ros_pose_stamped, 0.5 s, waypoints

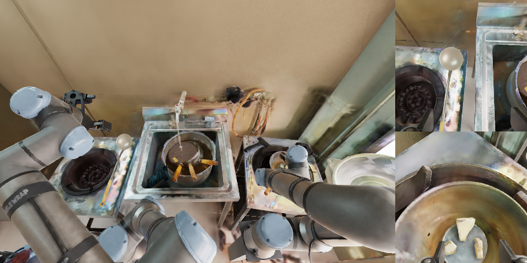R 339 -579 81, 29 -41 -87, -82 -57 0, 65. L 376 375 428, 48 2 -88, 1 -100 -2, 88. Camera -112 -6 951, 65 -4 -76, -7 -100 -1
right_pose: {position: {x: 0.3393, y: -0.5793, z: 0.0814}, orientation: {x: 0.857, y: -0.447, z: 0.229, w: 0.119}}
right_gripper: {position: 0.0651}
left_pose: {position: {x: 0.3761, y: 0.3752, z: 0.4275}, orientation: {x: -0.969, y: 0.000, z: -0.245, w: 0.013}}
left_gripper: {position: 0.0875}

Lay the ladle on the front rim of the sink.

right_pose: {position: {x: 0.3456, y: -0.5755, z: 0.0927}, orientation: {x: 0.857, y: -0.447, z: 0.230, w: 0.119}}
right_gripper: {position: 0.0656}
left_pose: {position: {x: 0.4489, y: 0.4445, z: 0.2860}, orientation: {x: -0.991, y: 0.018, z: -0.130, w: -0.003}}
left_gripper: {position: 0.0876}
